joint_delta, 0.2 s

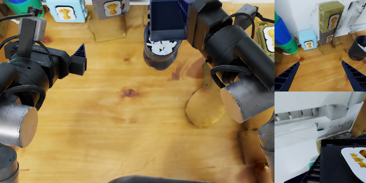R joints -28 -21 14 -113 -27 51 11, 540 -47 272, 82 43 -37, -38 -5 -92, 3. L joints -9 8 7 -137 14 84 92, 439 209 222, 79 -14 -59, -15 -99 3, 103. Camera 144 13 926, 27 2 -96, 8 -100 0

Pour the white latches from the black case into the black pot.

R410468470522422674552497
